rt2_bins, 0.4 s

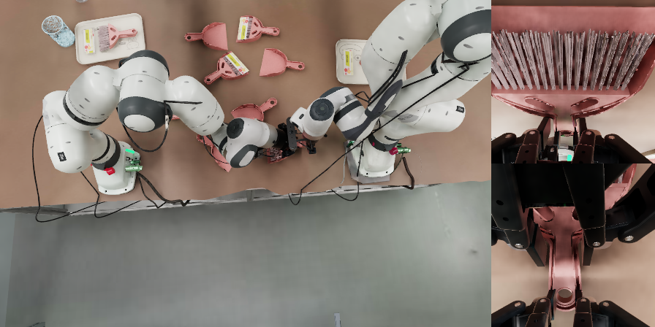R 8 -266 18, 0 -9 -100, 100 2 0, 24. L 6 -209 34, 3 -68 -73, 100 3 0, 38. Camera -315 8 1161, 22 -1 -98, -7 -100 -1

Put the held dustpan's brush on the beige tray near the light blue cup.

0 128 128 128 128 128 128 255 128 127 127 128 128 128 255
